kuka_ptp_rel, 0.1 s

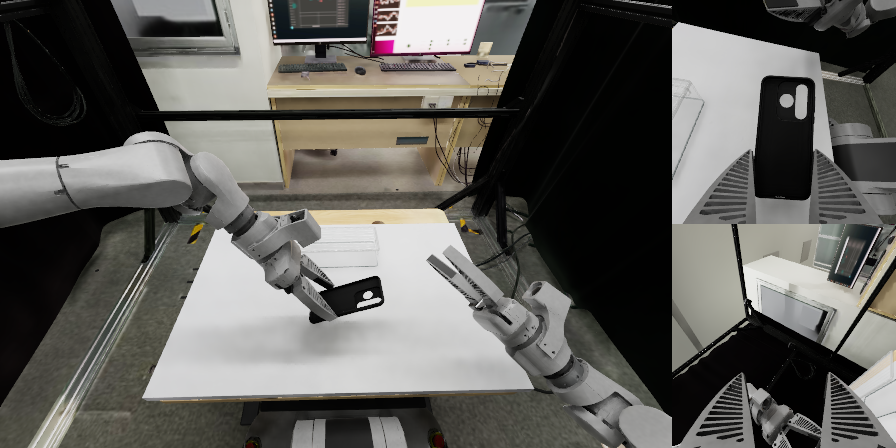R joints -93 -29 14 -105 81 -22 63, 362 -182 239, 66 67 33, 53 -10 -84, 103. L joints -22 67 88 -127 -52 45 -42, 350 33 124, -14 -57 -81, -98 -4 20, 75. Base. Camera 50 27 641, 71 -2 -70, -3 -100 0

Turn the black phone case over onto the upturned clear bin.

R: PTP_REL {A1 1.78, A2 -1.81, A3 0.00, A4 0.77, A5 0.00, A6 -1.52, A7 -0.34}
R: GRIP(103.6)
L: PTP_REL {A1 1.21, A2 0.04, A3 -0.58, A4 2.83, A5 -2.60, A6 -2.82, A7 -1.02}
L: GRIP(34.8)
